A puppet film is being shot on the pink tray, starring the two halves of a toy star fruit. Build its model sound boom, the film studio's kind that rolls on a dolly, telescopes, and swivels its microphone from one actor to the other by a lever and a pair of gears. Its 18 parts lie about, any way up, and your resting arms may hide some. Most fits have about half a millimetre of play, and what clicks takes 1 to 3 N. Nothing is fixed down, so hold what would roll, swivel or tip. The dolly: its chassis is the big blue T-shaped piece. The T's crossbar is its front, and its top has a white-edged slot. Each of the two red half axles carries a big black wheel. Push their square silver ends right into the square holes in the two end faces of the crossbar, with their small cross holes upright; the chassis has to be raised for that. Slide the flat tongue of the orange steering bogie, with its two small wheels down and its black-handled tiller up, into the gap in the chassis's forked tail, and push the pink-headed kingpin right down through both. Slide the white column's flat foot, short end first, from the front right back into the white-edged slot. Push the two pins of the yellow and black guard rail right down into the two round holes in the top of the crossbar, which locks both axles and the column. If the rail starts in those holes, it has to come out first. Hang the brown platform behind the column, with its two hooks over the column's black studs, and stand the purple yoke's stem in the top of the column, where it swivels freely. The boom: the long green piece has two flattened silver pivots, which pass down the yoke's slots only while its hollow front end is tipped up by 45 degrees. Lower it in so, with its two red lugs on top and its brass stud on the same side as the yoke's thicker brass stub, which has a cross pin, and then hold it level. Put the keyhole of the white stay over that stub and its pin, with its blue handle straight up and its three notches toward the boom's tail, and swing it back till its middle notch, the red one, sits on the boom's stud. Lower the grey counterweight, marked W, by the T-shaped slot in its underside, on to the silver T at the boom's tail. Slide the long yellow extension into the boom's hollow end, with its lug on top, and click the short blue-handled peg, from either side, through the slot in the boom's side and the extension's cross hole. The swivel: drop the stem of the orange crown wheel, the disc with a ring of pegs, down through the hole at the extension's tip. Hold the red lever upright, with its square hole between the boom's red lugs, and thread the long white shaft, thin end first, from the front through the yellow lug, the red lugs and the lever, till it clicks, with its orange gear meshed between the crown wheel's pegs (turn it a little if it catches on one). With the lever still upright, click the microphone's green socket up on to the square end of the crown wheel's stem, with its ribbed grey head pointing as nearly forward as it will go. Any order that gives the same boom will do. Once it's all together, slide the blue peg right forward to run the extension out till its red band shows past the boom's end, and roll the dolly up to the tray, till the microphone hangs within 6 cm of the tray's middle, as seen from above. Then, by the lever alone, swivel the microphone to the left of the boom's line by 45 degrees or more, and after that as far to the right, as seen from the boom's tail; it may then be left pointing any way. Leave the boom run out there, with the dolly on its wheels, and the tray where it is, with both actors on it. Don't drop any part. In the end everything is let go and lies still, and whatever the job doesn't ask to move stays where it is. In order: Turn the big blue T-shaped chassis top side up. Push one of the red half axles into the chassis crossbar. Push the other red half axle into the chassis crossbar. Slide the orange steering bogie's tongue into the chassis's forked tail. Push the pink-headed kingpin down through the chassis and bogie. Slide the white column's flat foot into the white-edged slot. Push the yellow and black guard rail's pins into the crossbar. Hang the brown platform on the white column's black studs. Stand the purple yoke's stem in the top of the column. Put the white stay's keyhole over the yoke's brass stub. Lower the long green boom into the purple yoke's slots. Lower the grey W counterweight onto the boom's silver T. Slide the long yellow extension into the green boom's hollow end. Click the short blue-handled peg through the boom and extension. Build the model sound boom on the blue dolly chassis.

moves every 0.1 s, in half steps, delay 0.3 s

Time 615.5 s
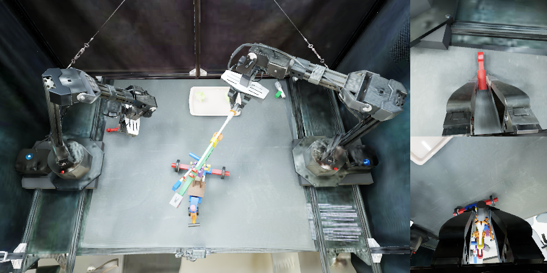C566 R525690363489598481584499446014 L409741368426567489484498599012

L504488502
L504490502
L504490502
L504492502
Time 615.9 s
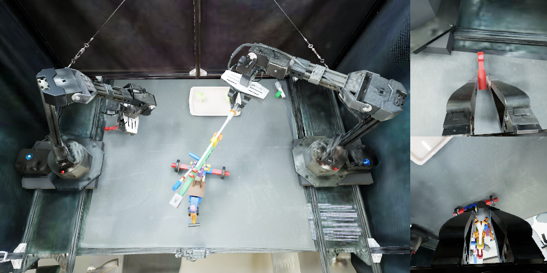C566 R525690363489598481584499446014 L408738367426566489484498599012

L502496501
hold
hold
hold
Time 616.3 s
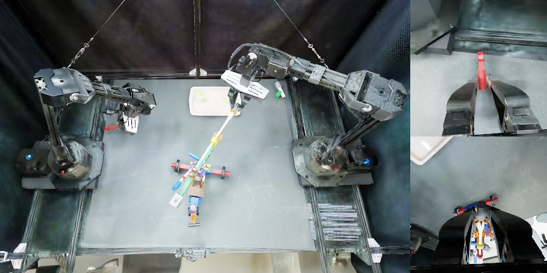C566 R525690363489598481584499446014 L408737367426567489484498599012

L505486498
L509472495
L524462484499502493490
L536460476497504488490
L553458464495510476490
L565454456495512465490
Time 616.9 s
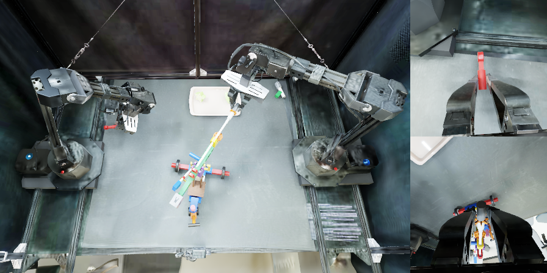C566 R525690363489598481584499446014 L408735367426566489484498599012

L570450450494514458490
L572450448493514456490
L574452449493514456490
L575452447493516456490
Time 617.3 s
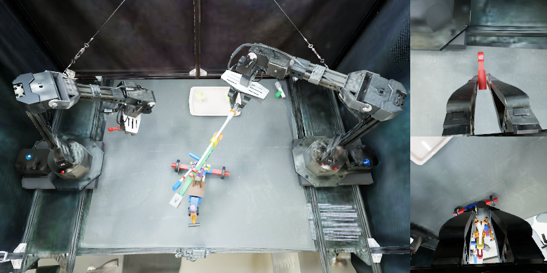C566 R525690363489598481584499446014 L417726360436577491490503599012

L577450448493516456490
L578450446493514456490
L577450448492514457490
L579450449493514456490
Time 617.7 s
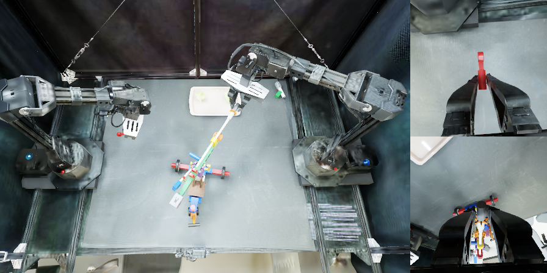C566 R525690363489598481584499446014 L427718352454589492499508600012

L579448449493514456490
L579448447493514456490
L580448445491514455490
L580446445491514455490
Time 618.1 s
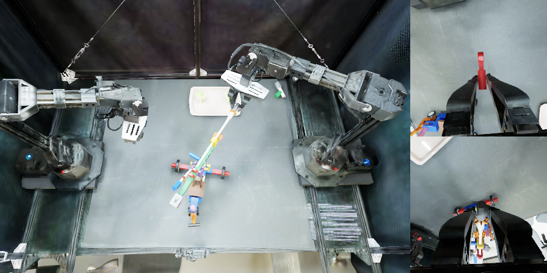C566 R525690363489598481584499446014 L439710343477597492511511599012

L579444447491514455490
L580446445491514455490
L580444445491514455490
L581442443491514455490
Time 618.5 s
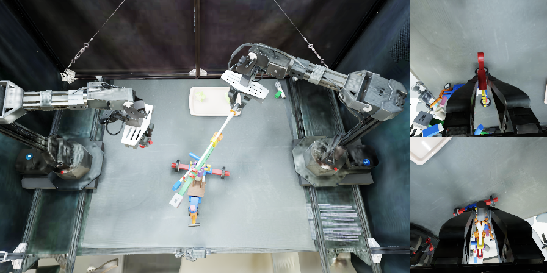C566 R525690363489598481584499446014 L453700333505599488524511596012

L581442443491514455490
L583440444491514455490
L583438444491514455490
L580438445491514455490
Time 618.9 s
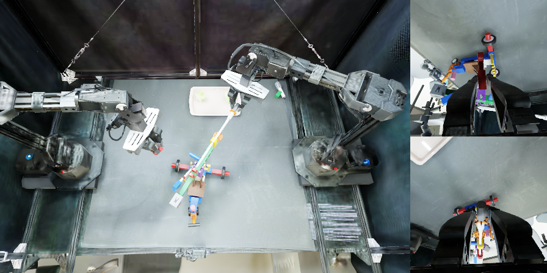C566 R525690363489598481584499446014 L465691324528594482536508593012

L581438443489512454490
L583438444489512454490
L569454456491508466490
L553470468494504478490
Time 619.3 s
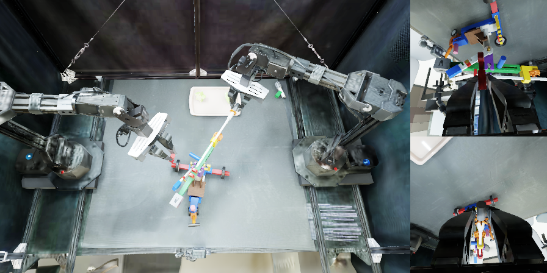C566 R525690363489598481584499446014 L475683316546585475545502589012

L540482478497502488490
L534486482495500491490
L530490487497500492490
L525498491498500495490
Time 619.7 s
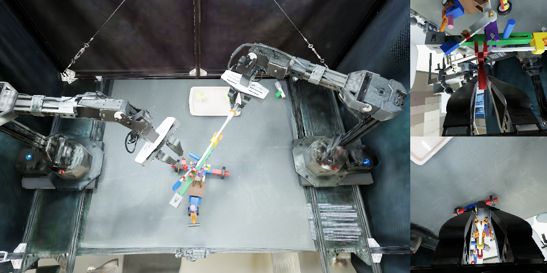C566 R525690363489598481584499446014 L485675308561573468551495586012

L523504492
L523510492
L522510494
L517508496
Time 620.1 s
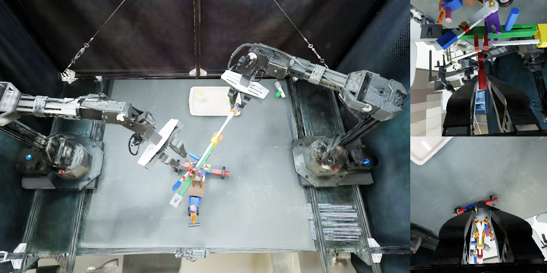C566 R525690363489598481584499446014 L488675306562571467552494585012

L514504497
L513506499
L512504497
L512506497
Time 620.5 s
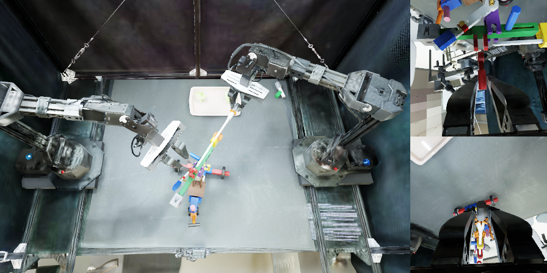C566 R525690363489598481584499446014 L489675305563570467552494585012

L510500498
L506498501
L504496500
L503496499
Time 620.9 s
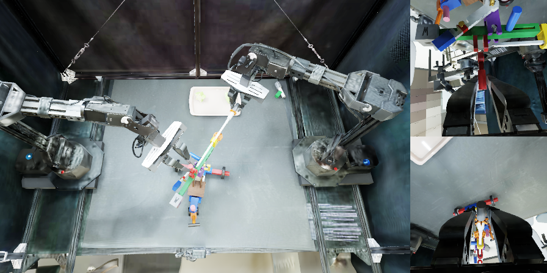C566 R525690363489598481584499446014 L490676305563570467552494585012

L502496501
hold
hold
hold
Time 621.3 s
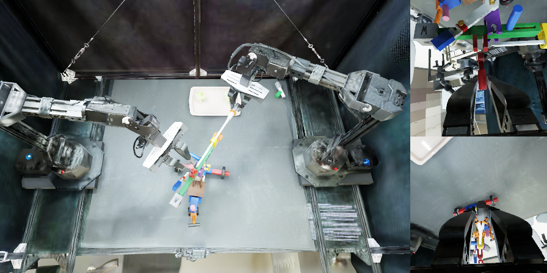C566 R525690363489598481584499446014 L490676305563570467552494585012

hold
L502500501
L504500502
L502504501
L501504503
L500506500
L500504500
L499506502
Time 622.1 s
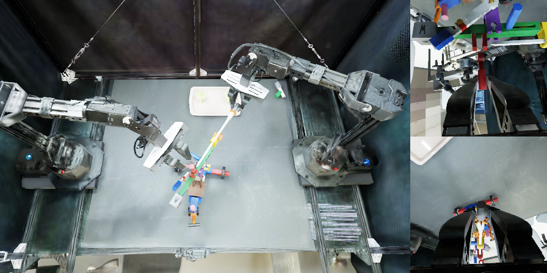C566 R525690363489598481584499446014 L491676305563570467551494586012

L497508501
L497510501
L497512501
L495514502
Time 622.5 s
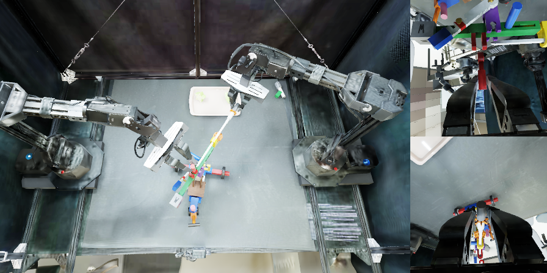C566 R525690363489598481584499446014 L491676305564570467551494586012

L495516502
L495518502
L495522502
L495526502
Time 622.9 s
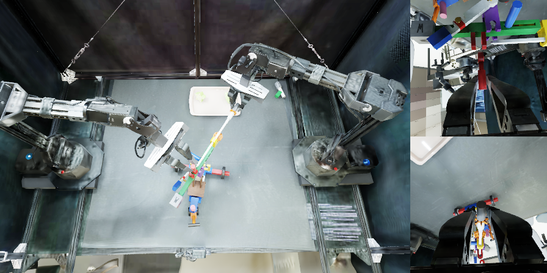C566 R525690363489598481584499446014 L492676305564569467551493585012

L495528502
L497528503
L494532504
L492532503501498507490
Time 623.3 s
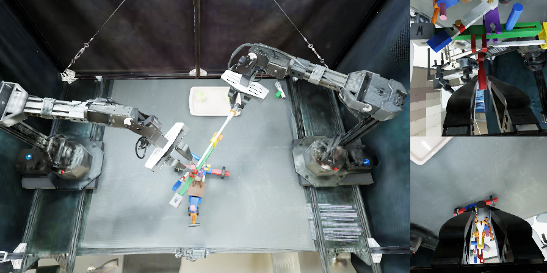C566 R525690363489598481584499446014 L492677305564569467551493586012

L490532502501498509490
L490530502501500507490
L489532504501500507490
L490530502501502507490
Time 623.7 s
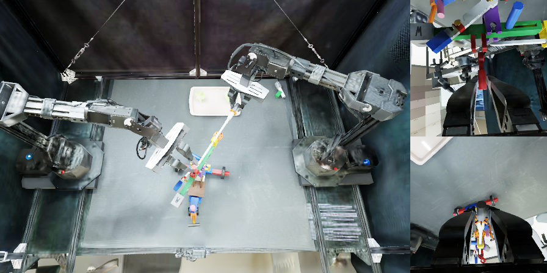C566 R525690363489598481584499446014 L492677305566567467551493586012

L488528502501502507490
L491526501501500507490
L490526502501500507490
L490528502501500507490
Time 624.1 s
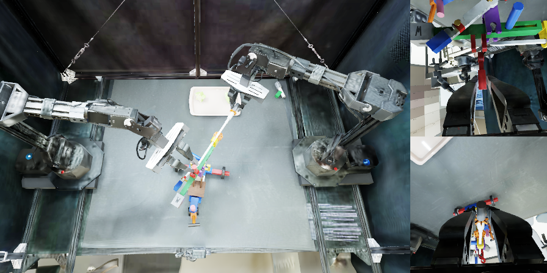C566 R525690363489598481584499446014 L493677305566567467550493586012

L490528502503502508490
L490530502502502510490
L492528503501500507490
L492526503501500507490
L492526503501500507490
L493526501501500507490
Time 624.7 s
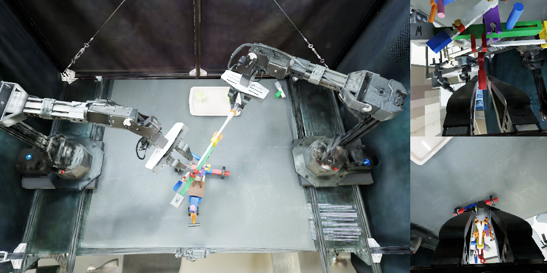C566 R525690363489598481584499446014 L492677305566567467550493586012

L493526501501502507490
L493516501501500507490
L491508501501500507490
L491502501503502508490
L493492501504502506490
L496484500
L498476499
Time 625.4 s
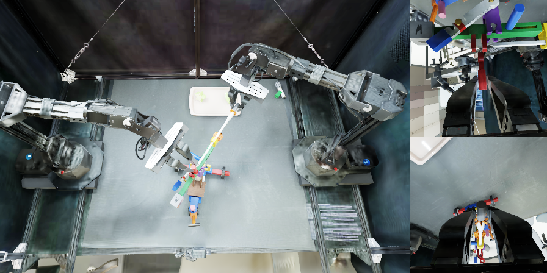C566 R525690363489598481584499446014 L492677305565568467550494586012

L501476498
L501482498
L502492496
L501498498
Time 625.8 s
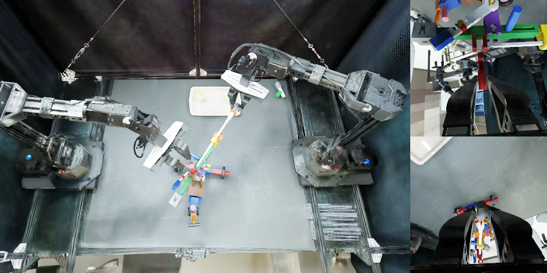C566 R525690363489598481584499446014 L491676305562571468551494586012

hold
hold
hold
hold
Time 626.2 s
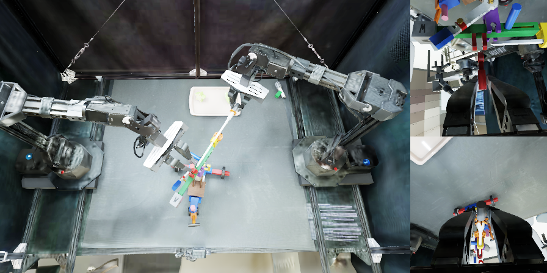C566 R525690363489598481584499446014 L491676305563571468551494586012

hold
hold
hold
hold
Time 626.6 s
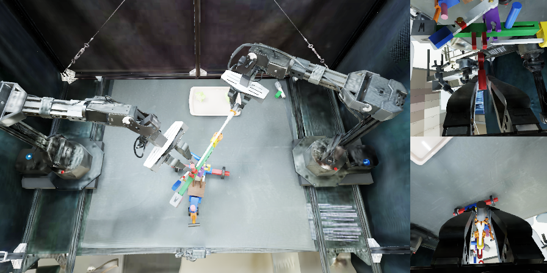C566 R525690363489598481584499446014 L491676305563571468551494586012

hold
L497500501498502499490
L495500502497504497490
L494498504
L499498508
L501502509
L503504508
L502504510
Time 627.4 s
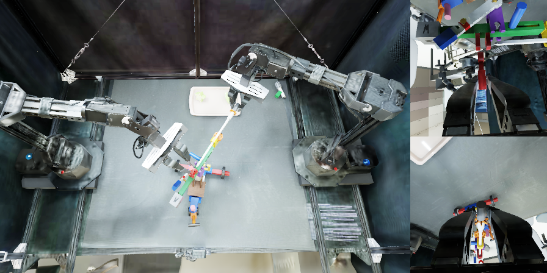C566 R525690363489598481584499446014 L490676304563569465553494584012

L502504510
L502506510
L502504510
L504504511
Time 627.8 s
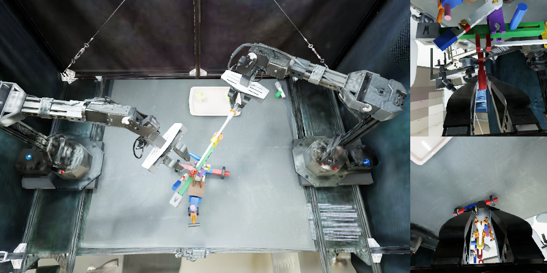C566 R525690363489598481584499446014 L490677304563569465553494584012

L504504511
L502504510
L502508510
L504510511
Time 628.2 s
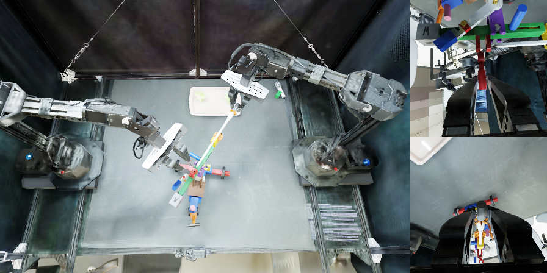C566 R525690363489598481584499446014 L490677304563569465553494584012

L504514511
L503516512
L502522512
L502526512
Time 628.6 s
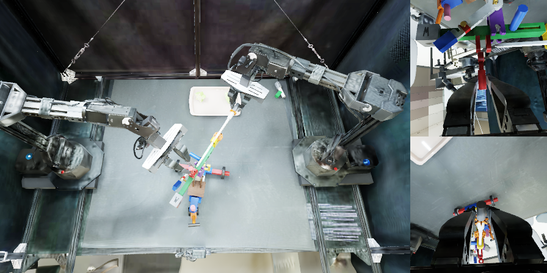C566 R525690363489598481584499446014 L490677304564568465553494584012

L502534512
L502530512502498505490
L502530512501498507490
L502528512501498507490
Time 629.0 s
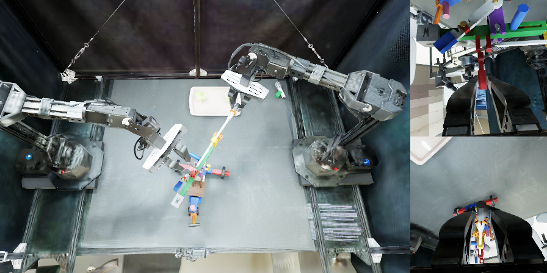C566 R525690363489598481584499446014 L491677304565567464553494585012

L500530511503498508490
L500528511501498507490
L500528511501498507490
L500530511503498508490
L502530512503498508490
L500528511503500508490
L500530511503500508490
L500530511501498507490
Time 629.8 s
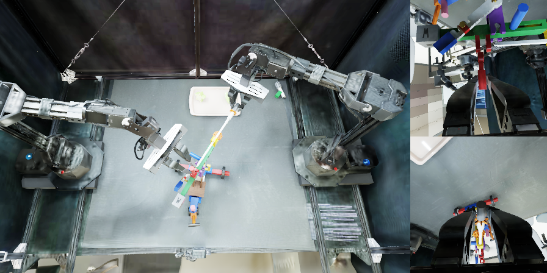C566 R525690363489598481584499446014 L491677304566566464552493585012

L500530511501498507490
L500530511503500508490
L500530511503500508490
L500528511503500508490
L500528511503500508490
L500530511503498508490
L500530511503498508490
L499530513504500506490
L500530511503500508490
L500528511501500507490
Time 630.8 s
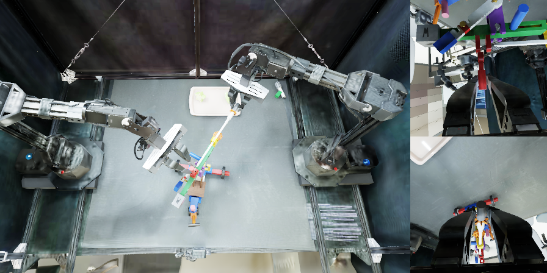C566 R525690363489598481584499446014 L491677304566566464552494585012

L500530511501498507490
L500528511501498507490
L500524511501498507490
L500526511503498508490
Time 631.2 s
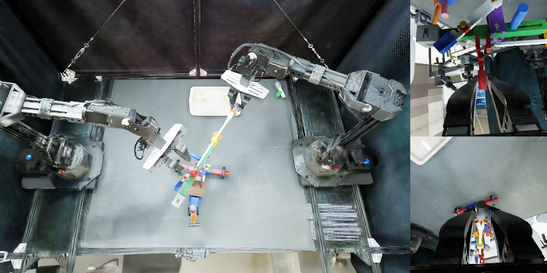C566 R525690363489598481584499446014 L491677304566566464553493585012

L500516511503498508490
L501506509503498508490
L501500507503500508490
L502490505504498506490
L504484502
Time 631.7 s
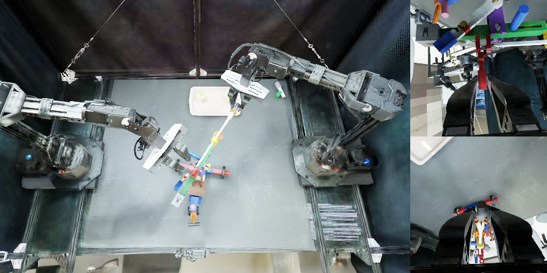C566 R525690363489598481584499446014 L491677304566567465552494585012

L506474501
L507478499
L508482497
L508490497
